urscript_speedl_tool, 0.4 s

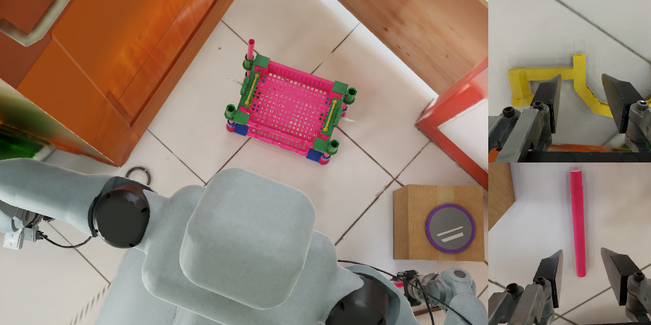R 413 1716 -77, -25 97 -2, 9 0 -100, 37. L -550 1713 133, 1 100 8, -99 0 17, 37. Camera 1792, 0 99 16, 100 0 0

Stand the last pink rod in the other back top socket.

speedl(in_tool([0.003, -0.003, 0.079, -0.01, 0.00, -0.04]), a=5) # right
rq_move(163) # right
speedl(in_tool([0.001, 0.000, -0.001, 0.00, 0.00, 0.00]), a=5) # left
rq_move(161) # left
